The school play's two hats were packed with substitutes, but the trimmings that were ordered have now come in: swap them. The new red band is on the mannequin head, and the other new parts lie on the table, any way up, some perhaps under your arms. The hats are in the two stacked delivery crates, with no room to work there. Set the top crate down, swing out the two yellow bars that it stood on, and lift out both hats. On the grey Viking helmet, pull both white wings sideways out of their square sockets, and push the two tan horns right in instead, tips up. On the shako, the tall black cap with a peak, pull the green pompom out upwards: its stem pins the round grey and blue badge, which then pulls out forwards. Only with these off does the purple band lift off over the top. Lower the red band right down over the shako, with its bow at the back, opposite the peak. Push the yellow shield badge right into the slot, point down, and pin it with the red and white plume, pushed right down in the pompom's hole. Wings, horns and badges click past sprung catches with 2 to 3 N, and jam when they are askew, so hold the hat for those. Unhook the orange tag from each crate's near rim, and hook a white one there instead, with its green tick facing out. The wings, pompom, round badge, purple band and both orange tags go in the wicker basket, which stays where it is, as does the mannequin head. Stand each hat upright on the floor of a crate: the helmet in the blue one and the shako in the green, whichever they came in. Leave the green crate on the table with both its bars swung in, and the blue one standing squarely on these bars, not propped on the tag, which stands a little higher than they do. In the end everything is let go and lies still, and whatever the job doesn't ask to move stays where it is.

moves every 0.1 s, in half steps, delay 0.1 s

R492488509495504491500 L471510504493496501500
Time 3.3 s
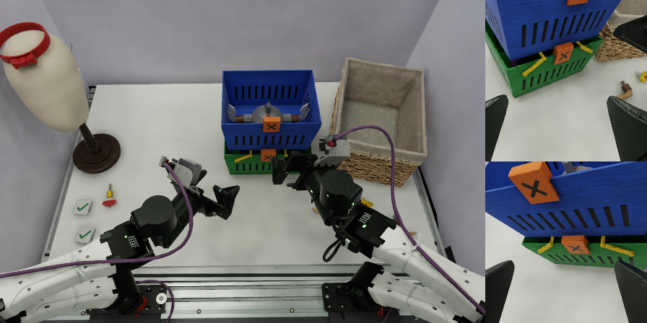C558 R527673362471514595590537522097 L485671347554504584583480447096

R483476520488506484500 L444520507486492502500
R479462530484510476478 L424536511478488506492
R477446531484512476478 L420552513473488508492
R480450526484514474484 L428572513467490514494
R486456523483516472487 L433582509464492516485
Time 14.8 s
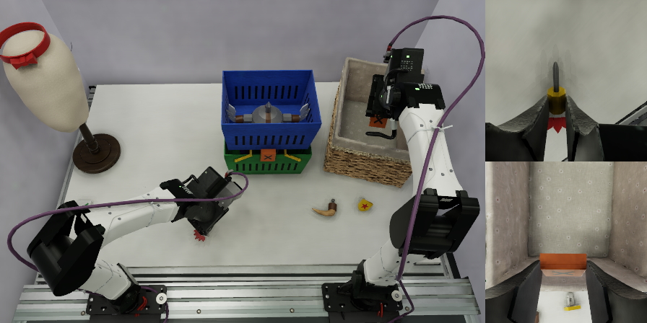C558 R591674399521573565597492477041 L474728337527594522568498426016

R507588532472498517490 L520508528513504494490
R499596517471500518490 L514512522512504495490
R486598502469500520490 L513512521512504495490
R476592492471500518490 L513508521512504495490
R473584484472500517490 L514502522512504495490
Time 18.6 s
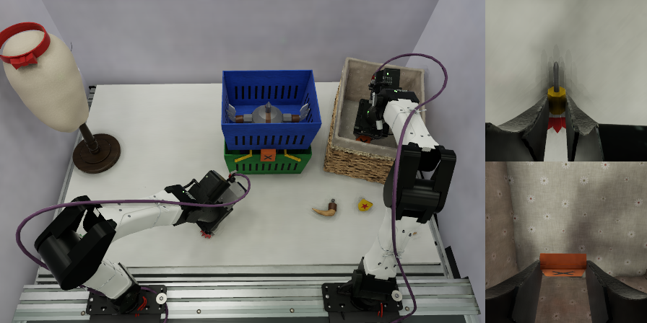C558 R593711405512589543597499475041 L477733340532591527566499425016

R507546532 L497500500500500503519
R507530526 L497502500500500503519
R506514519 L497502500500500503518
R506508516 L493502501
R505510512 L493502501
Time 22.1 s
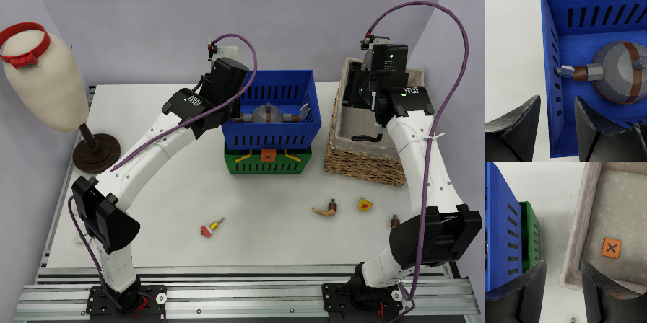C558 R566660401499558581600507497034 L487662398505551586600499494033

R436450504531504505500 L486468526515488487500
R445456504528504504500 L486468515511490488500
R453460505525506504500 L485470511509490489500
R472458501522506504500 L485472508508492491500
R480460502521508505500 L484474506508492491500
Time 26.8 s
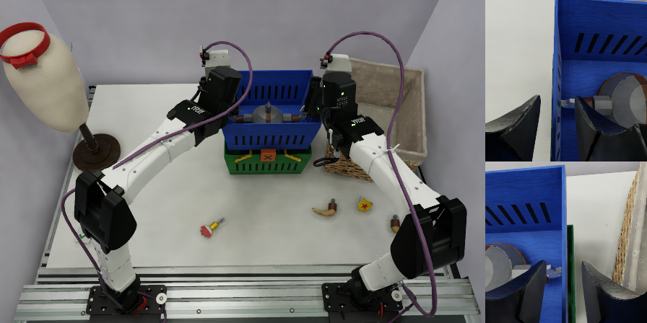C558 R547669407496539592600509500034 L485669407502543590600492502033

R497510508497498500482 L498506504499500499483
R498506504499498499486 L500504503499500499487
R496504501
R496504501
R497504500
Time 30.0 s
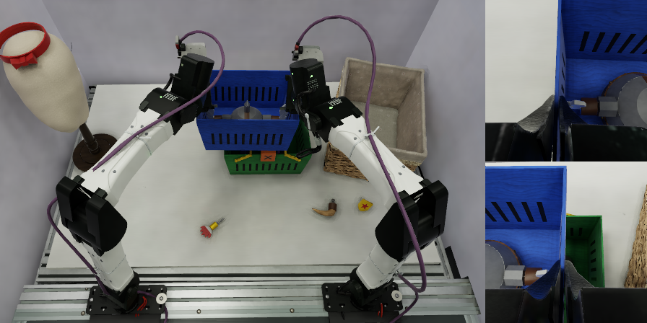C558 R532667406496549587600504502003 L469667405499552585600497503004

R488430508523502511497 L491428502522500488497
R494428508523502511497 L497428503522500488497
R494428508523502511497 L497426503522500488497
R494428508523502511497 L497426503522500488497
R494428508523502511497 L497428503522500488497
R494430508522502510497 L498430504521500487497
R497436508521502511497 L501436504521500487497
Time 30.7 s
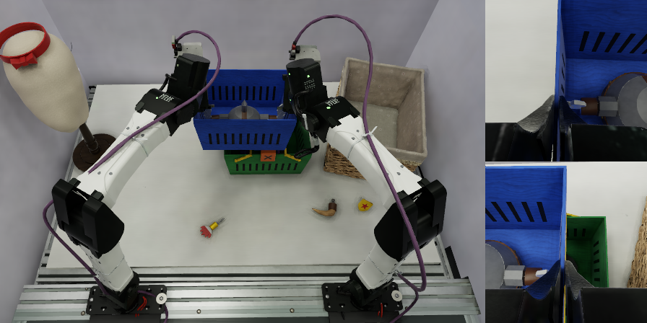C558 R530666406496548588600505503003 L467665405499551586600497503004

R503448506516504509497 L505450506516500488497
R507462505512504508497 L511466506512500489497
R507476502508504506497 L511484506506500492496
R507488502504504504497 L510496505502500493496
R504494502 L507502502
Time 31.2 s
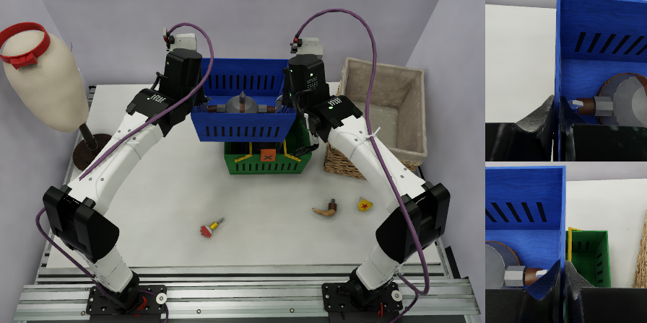C558 R529659407495541591600507503003 L467658405501543590600493503005

R503496500 L506504500
L506504500
L504504502
L503504500
L503504500
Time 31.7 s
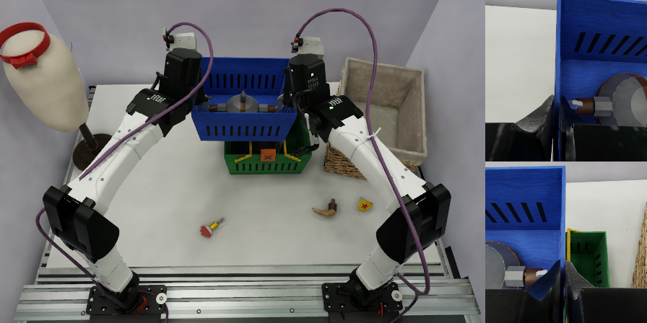C558 R530659407495540591600507502003 L467657406501543590600492503005

L503504500
L503504500
L501504501
L500504500
L500506500
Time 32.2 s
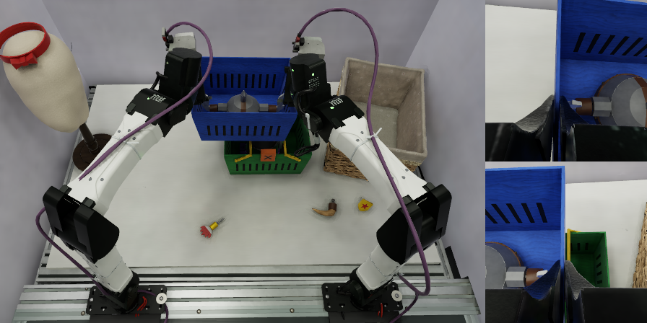C558 R530658407496540592600508501004 L467657406501543590599490503005

R499504501 L500508500
R476504497 L478508496
R454504493 L455508492
R433504488 L436508485
R416504484 L418508477
R409508485 L409508474
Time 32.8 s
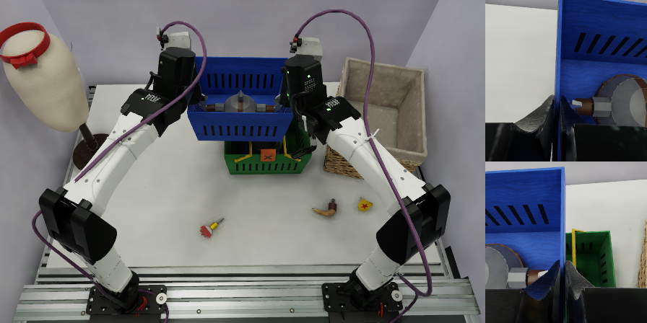C558 R526657406496538592600510500004 L464656405503543590599488503005

R409518485495496494496 L411512475498500507496
R413526484492498491496 L416520476497500508496
R415532480491498490496 L416524476495502507496
R414532475491498490496 L417526473495502507496
R412532471492500488496 L415526468497504505496
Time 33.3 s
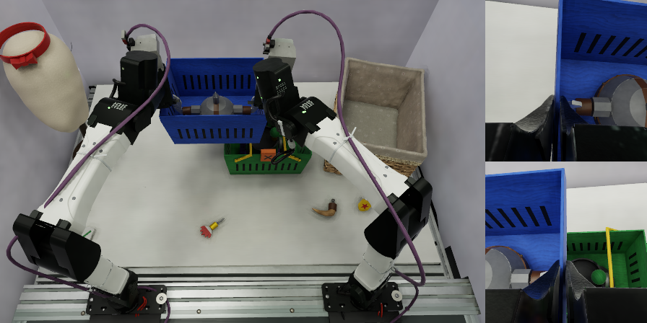C558 R510654402493536593599513503005 L448654400501542591599488505005

R411532467492500488496 L413524465497504505496
R410530465492500488496 L413524463497504505496
R411532461492500488496 L411524461497504505496
R412534458491500487496 L413526460495504507496
R435538467491502487496 L437530468494504505496
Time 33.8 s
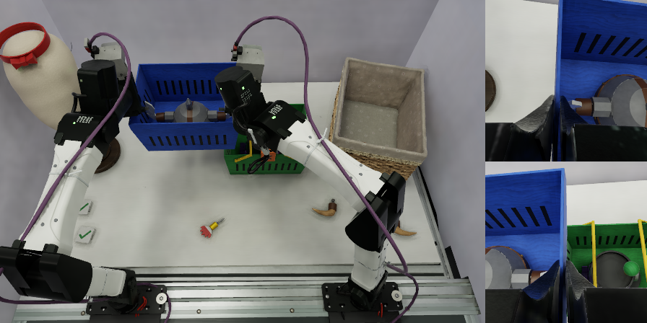C558 R493654397492535593599513504005 L431654394499541591599488506005

R435538464491502487496 L437530465494504505496
R434542460489502485496 L435534464493506504496
R434542460489502485496 L437536463493506504496
R429552456491500487496 L432542457493506504496
R432562451491500487496 L435552454491506505496
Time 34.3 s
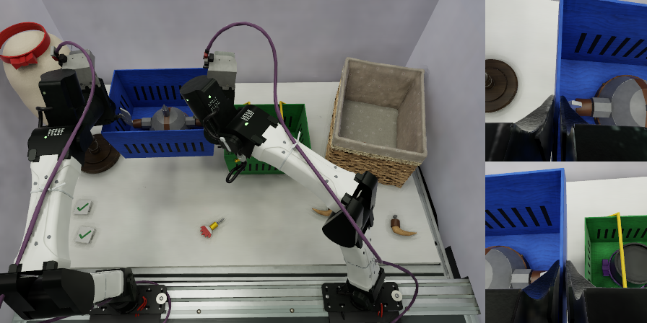C558 R479653391491535593599513505005 L417653387498541591599488508005

R451572461489502485496 L452564465491508502496
R466578471491502484496 L469570477491508502496
R487582485491502484496 L488576492493508501496
R496582496494504484496 L498574504494508503496
R499598501495502486496 L498588510497508503496
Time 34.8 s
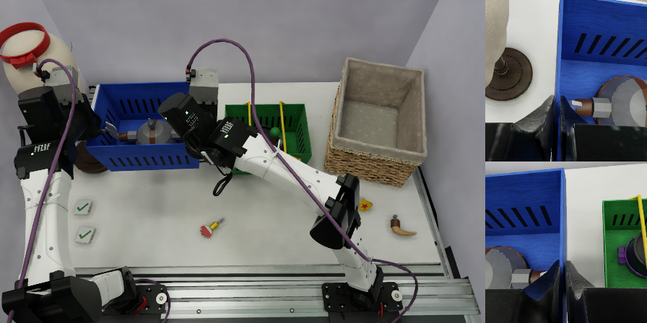C558 R471660386490537592599514505005 L409660382497543590599489509005

R503602506497502484496 L502594514499508501496
R505608509498500486496 L505604514500508500496
R505608512499500484496 L505604517500506500496
R507588510499498484496 L506584513501506501496
R508586512499498484496 L508582515503506500496
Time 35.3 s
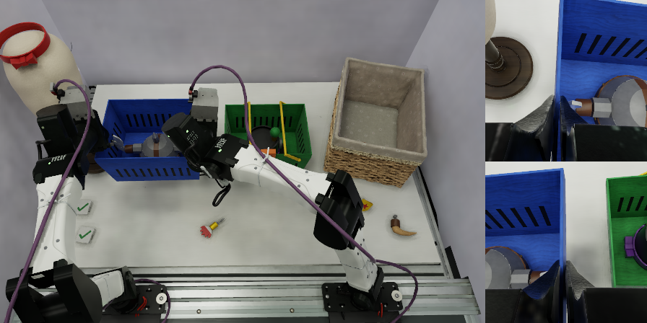C558 R470677387492539592599514503005 L408676384497544590599490508005

R509590513499498484496 L506588519
R509600513498498483496 L505598520
R509606513498498483496 L506604522
R506600513498498483496 L503598519
R501600513499496484496 L501592516
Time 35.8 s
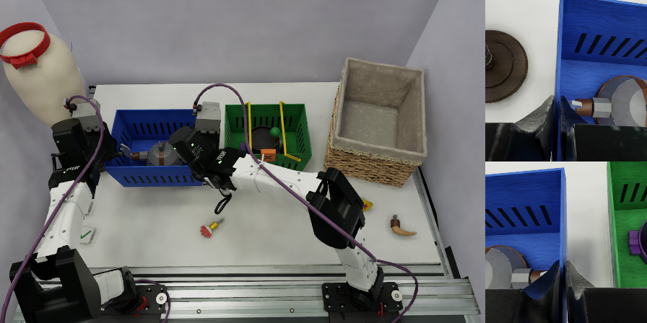C558 R471690389492538592599514503005 L409689386499543590599489506005

R498596513498496486496 L497586511
R498594513498496486496 L497582508
R498588507495496486496 L496576504
R497584503495496486496 L496574498
R500570500495496486496 L496560493
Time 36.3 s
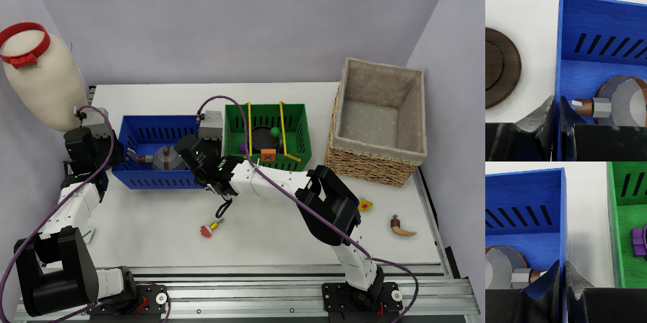C558 R472700392493537593599513502005 L409700390500542591599488505005

R501558499495496486496 L496548490
R500548497495496486496 L496538490494500503496
R502546496495496486496 L496536490494500503496
R502548496494496484522 L498538489494500503522
R502548496494496484522 L498538489491500502522
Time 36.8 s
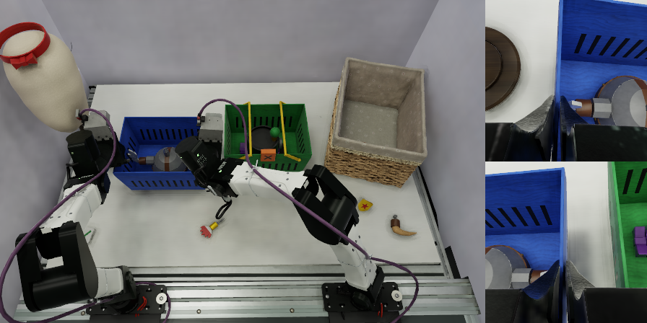C558 R471702392493536593599514502005 L409701390500540591599488505006

R503548495494496484519 L498538486491500502519
R512556489491496475500 L500556476483502505500
R516558488489496472500 L500562473478502506500
R519548488490498474500 L498550477480502505500
R519534488493498477500 L499528484486502505500
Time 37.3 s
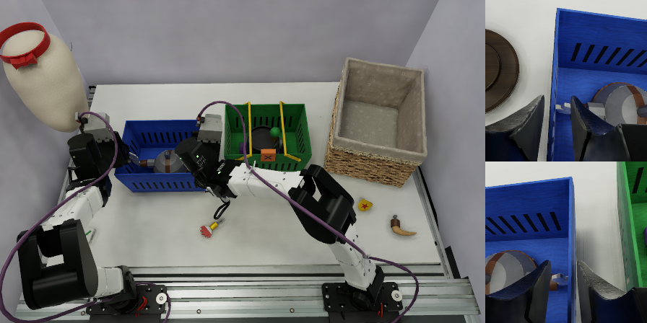C558 R469704393491536593599517503026 L409703391500538592599487506026

R515498484495498483500 L500494482490502504500
R514470480496500487500 L500464479494502503500
R514440474495500488500 L501426477
R513410467496500490500 L498388483
R510382467 L496368487507500502500
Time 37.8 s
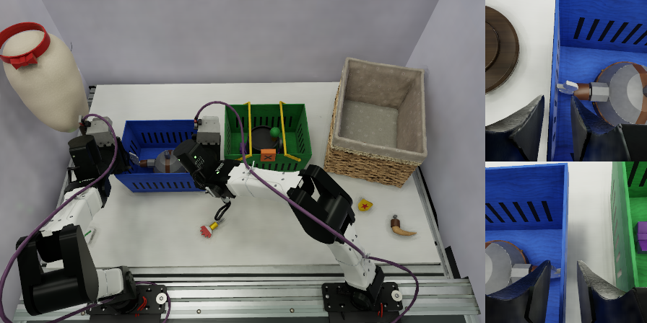C558 R471706391493540591600508504026 L409704386500546589599489506026

R507354469504502504500 L498374483
R508364482508504509500 L501420483
R512390492508506512500 L505460485
R516424497508508509500 L506484489
R514444498508508509500 L505486493
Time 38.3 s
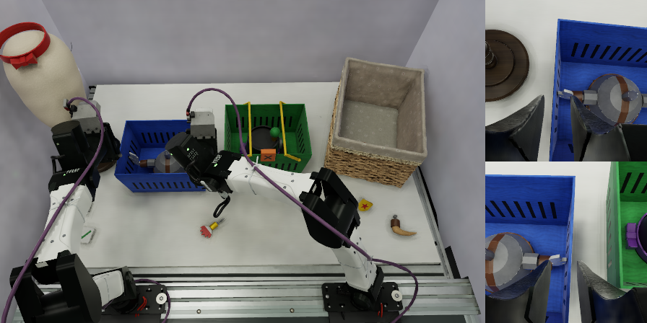C558 R470695387492543590600504507026 L409688384499544590599490506026

R511444501509508510500 L503478500
R508440503509508513500 L503472503507502499500
R507442502509506513500 L503470506507502499500
R504448502508506512500 L503472506508502500500
R501462501507504510500 L501478504506502500500
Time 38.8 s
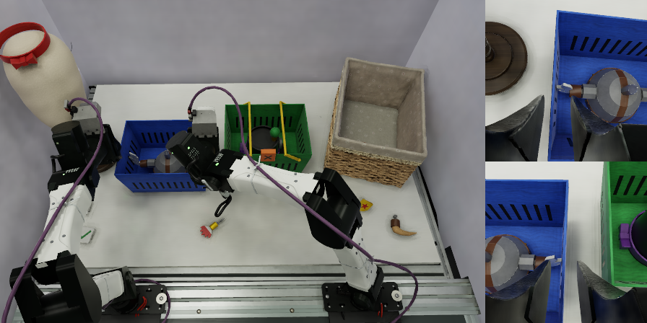C558 R472691387494541591600504505026 L409688384499545589599489506026

R497484503503502506500 L501488501
R497506500 L500496500
R494514500
R494514500
R494514500
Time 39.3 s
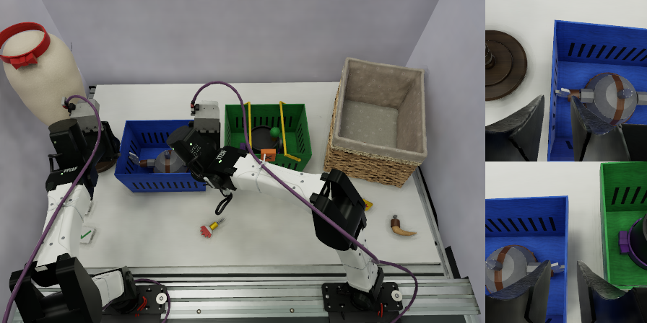C558 R472686387494538592600509503026 L409686384500543590599489505026

R496514501
R496514501
R496514501
R496512501
R497512500
R497514500
R497514500
R497512500
R497508500
hold
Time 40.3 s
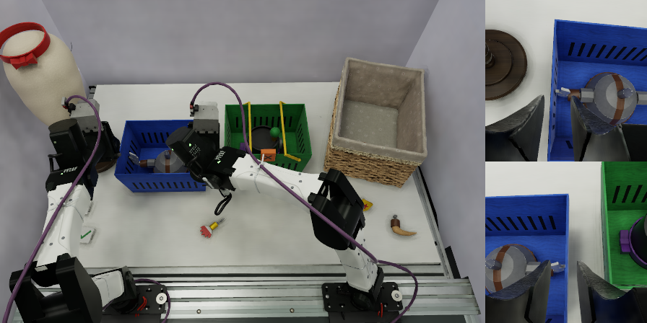C558 R472687387494539592600508503026 L409686384500543590599489505026

hold
hold
hold
R525484513498498510514
R547470525493498519514
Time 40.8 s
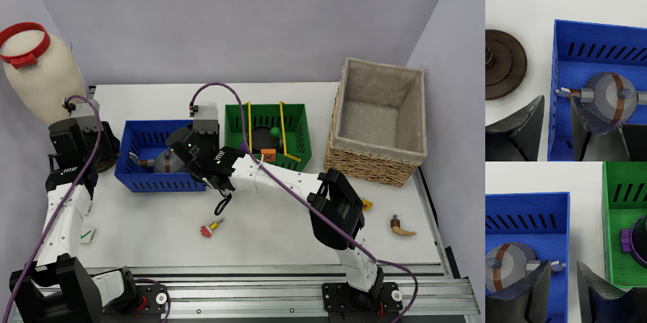C558 R471688387493539592600508504027 L409686384500543590599489505026

R558466529493498522510
R577452541493500531540
R581446546492500536540
R578452545489496542530
R551462530492494534500
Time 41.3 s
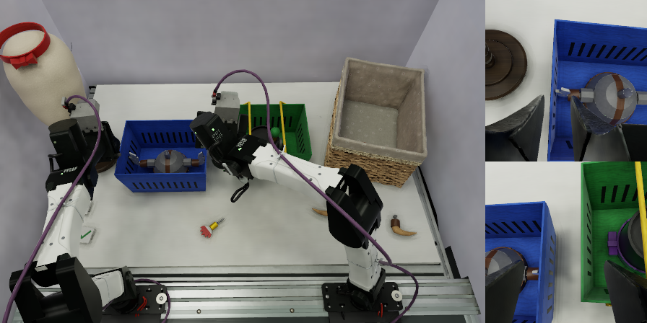C558 R483686393489546588598517503078 L409686384500543590599489505026

R548476530490494533513
R548486532488494532513
R556496536485492535510
R547488528488494529500
R551488533491496532500
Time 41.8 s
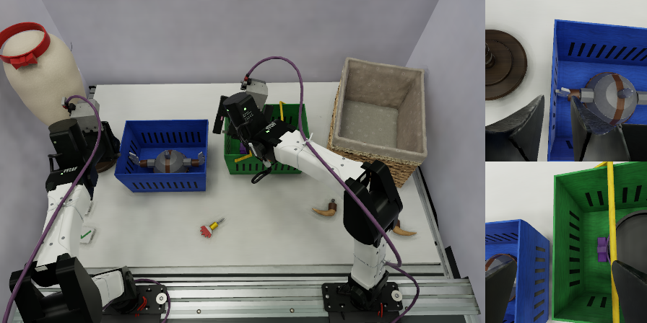C558 R495688401482554583595531500091 L409686384500543590599489505026

R542486532492494534500
R523486517496492528500
R512478511500494521500
R500470503506496516500
R490488501508496512500
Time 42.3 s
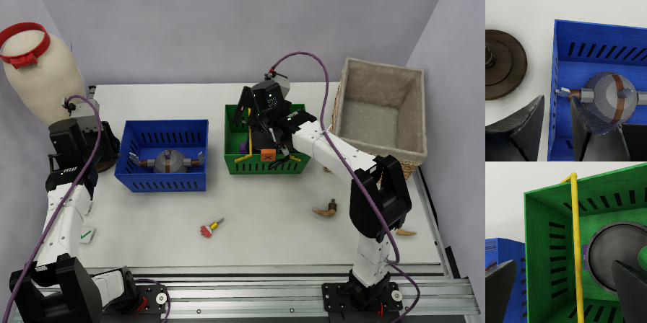C558 R503691407477558578591541497091 L409686384500543590599489505026

R487506506509496510500
R490506507508498509500
R488514511508498509500
R487516512507500507500
R488524514507500507500
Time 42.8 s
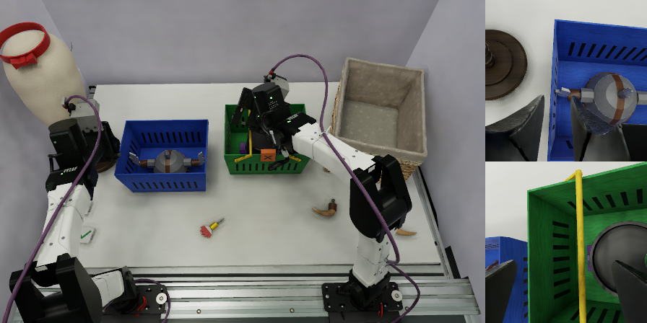C558 R502692408474556578590544499091 L409686384500543590599489505026

R490532509
R491532508
R491526508
R491518508504500504500
R491518508
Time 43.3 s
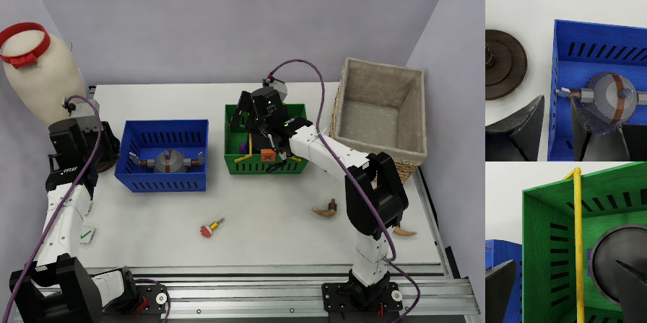C558 R501696409473556579590544499091 L409686384500543590599489505026

R491522508
R491524508
R491520505
R494516503
R496510501
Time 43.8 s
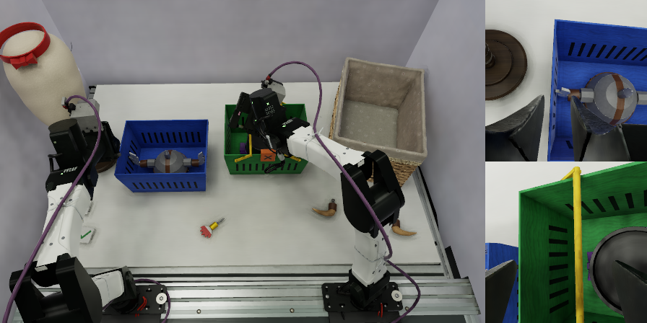C558 R500698410473556579590544499091 L409686384500543590599489505026

R496506501
R494508500
R497508500
R497506500
hold
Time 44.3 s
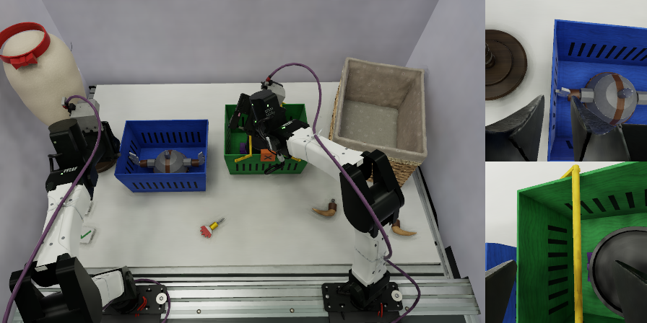C558 R500700410473555579589545499091 L409686384500543590599489505026

R496496501
R497496500
hold
hold
hold
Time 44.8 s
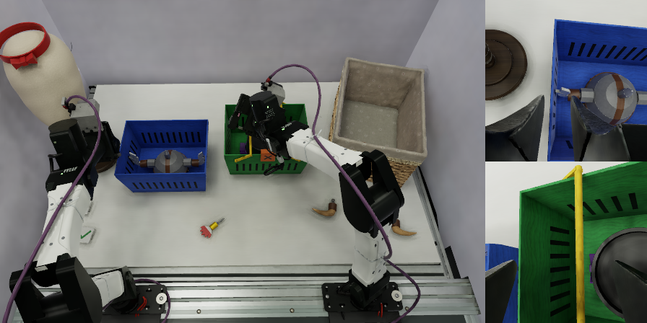C558 R500699410472554580589546500091 L409686384500543590599489505026

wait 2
R492498500501500499493
R482498498501500499494
R473496497503500497488
R469496501503502497492
R470494508506504495486
R472486514507506493491
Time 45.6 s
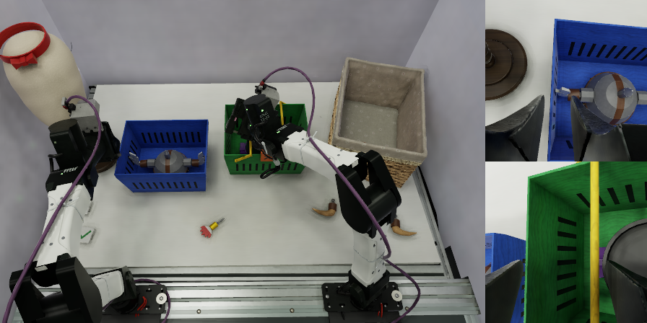C558 R495701408470554579589546502078 L409686384500544590599489505026

R476484516508506491484
R475486514506508486490
R478492512505508479485
R481498509503508473492
R485500508501506465487
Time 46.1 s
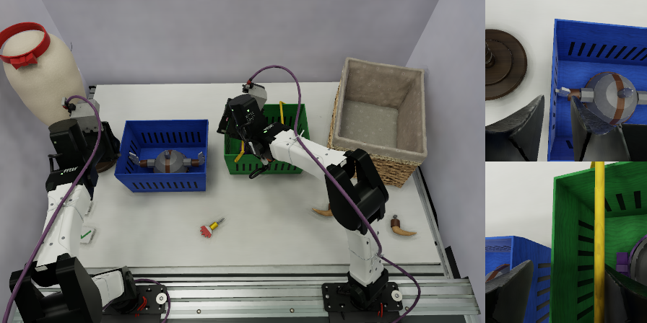C558 R487700409472553580590543503057 L409686384500544590599489505026

R490498507502506458492
R491500505501506453488
R494502503501506453493
R506504500499506460495
R517506501499506472500
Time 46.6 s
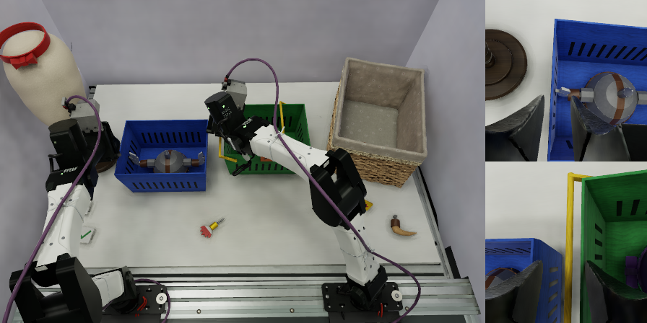C558 R480699410482555581596527503041 L409686384500544590599489505026

R518504500500504482500
R518502500501504486500
R517472498502504487500
R516444491501504489500
R515410484501502489500
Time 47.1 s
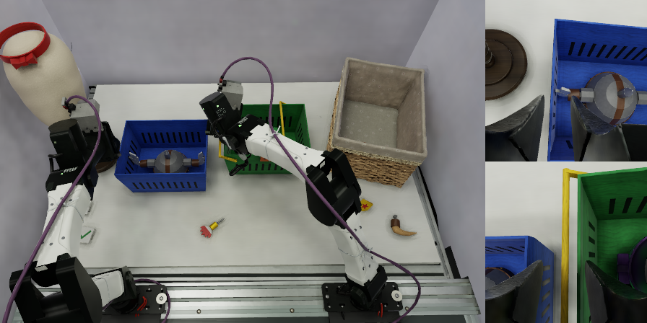C558 R481699409486557581598520502041 L409686384500544590599489505026

R517386480502502490500
R550412487500502479512
R584446497498504464512
R603478504497504457509
R618482512497504452524
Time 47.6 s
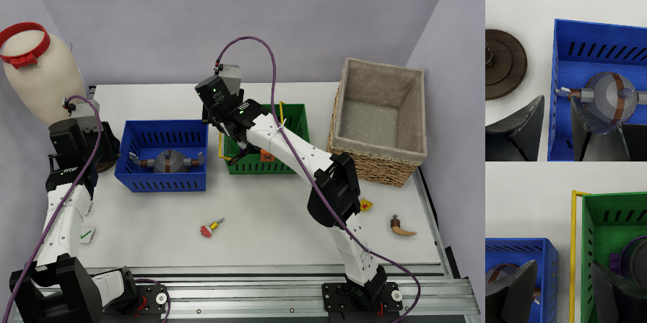C558 R482685407489557581599514504052 L409686384500544590599489505026

R626470524501504453523
R622464522504504456517
R621458521507504456517
R621456515505502455516
R617456513507502456512
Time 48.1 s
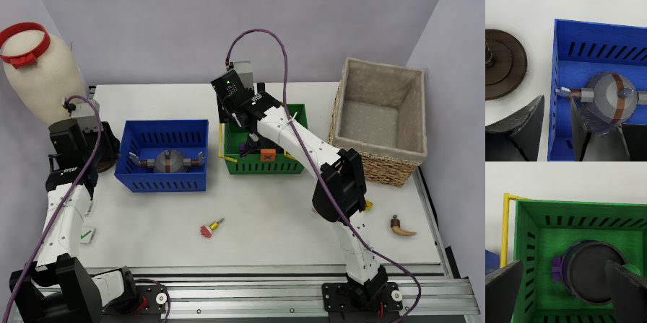C558 R500688412504560580599490503084 L409686384500544590599489505026

R615458515505502455500
R619462516505502455500
R612462520506502459500
R608470521508502461500
R602474527509502462500
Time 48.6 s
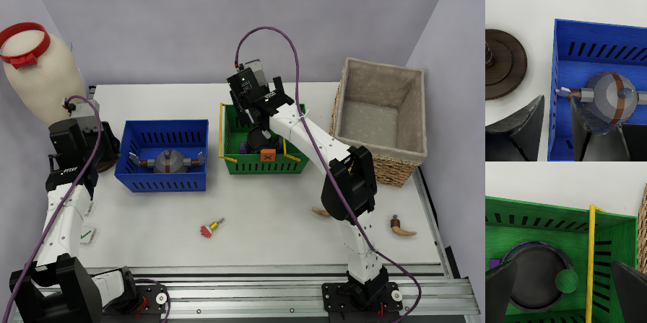C558 R517689415518560578594465505091 L409686384500544590599489505026

R577468523511502474500
R552460516512502484500
R529450509513502494500
R522466510514502498500
R525486510513504499500
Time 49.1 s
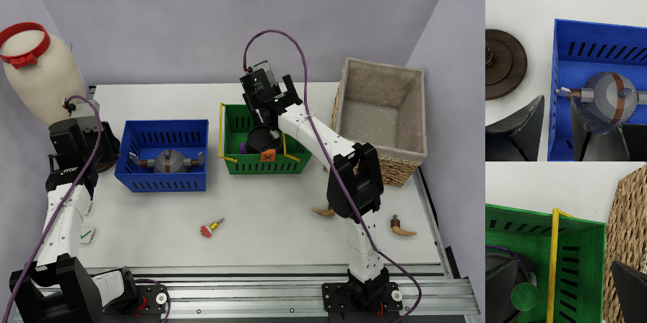C558 R527692419525557578588453506091 L409686384500544590599489505026

R526486509510504499500
R528488513511504501500
R525484516513504502500
R523488514510504502500
R525486513510504502500
